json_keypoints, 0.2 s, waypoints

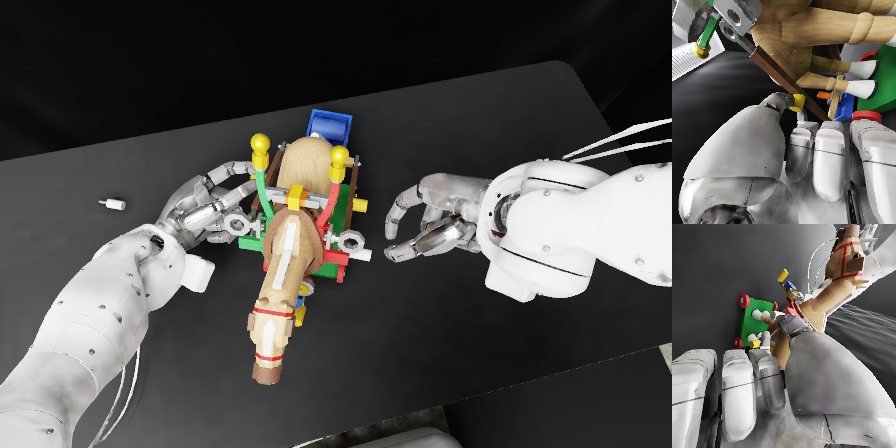R 410 -67 192, -21 63 -75, -80 33 50, 23, tips -39 -85 193, -36 -113 193, -18 -80 94, 2 -81 88, 23 -81 82. L 567 95 134, 3 -98 20, 77 -10 -63, 15, tips -37 88 191, -38 112 193, -17 77 97, 3 78 91, 24 78 85. Camera 265 36 727, 33 -7 -94, -21 -98 0
{"right": {"points": [435.0, -142.7, 282.1, 427.3, -74.5, 181.3, 393.1, -60.2, 202.7], "thumb": [-39.2, -84.5, 193.1], "index": [-36.3, -113.0, 193.1], "middle": [-18.3, -79.7, 93.9], "ring": [1.8, -80.6, 87.8], "little": [22.9, -81.2, 81.8]}, "left": {"points": [563.7, 212.6, 110.3, 580.8, 93.2, 122.9, 553.9, 96.7, 144.9], "thumb": [-37.0, 87.7, 191.3], "index": [-37.5, 111.8, 192.9], "middle": [-17.2, 77.3, 97.4], "ring": [2.6, 77.6, 91.5], "little": [24.1, 78.3, 85.1]}}

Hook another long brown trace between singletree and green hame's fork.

{"right": {"points": [434.9, -142.8, 282.0, 427.8, -75.0, 180.7, 392.3, -60.0, 203.0], "thumb": [-39.2, -84.6, 193.1], "index": [-36.2, -112.6, 192.9], "little": [23.0, -81.1, 81.9]}, "left": {"points": [564.0, 214.0, 109.3, 574.1, 95.1, 125.7, 558.5, 97.2, 138.1], "thumb": [-37.2, 87.3, 191.5], "index": [-37.5, 111.9, 193.0], "little": [24.0, 78.4, 85.0]}}
